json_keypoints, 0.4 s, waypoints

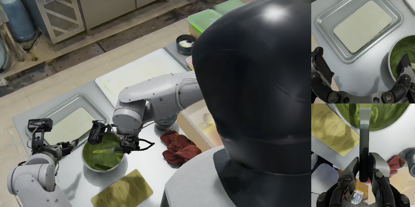R 350 143 150, 6 9 -99, 86 -50 0, 17. L 474 363 137, 76 -23 -60, -29 -96 1, 121. Camera -78 218 969, 56 -23 -80, -37 -93 0
{"right": {"points": [343.1, 131.9, 269.6, 334.2, 151.7, 150.2, 365.7, 133.3, 150.4]}, "left": {"points": [382.5, 390.7, 209.0, 453.8, 295.3, 137.1, 494.1, 430.0, 136.0]}}

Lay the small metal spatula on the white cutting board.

{"right": {"points": [426.5, 23.5, 278.2, 454.5, 58.2, 166.4, 467.9, 43.3, 166.9]}, "left": {"points": [382.5, 390.5, 209.1, 453.8, 295.2, 137.0, 494.2, 429.9, 136.0]}}
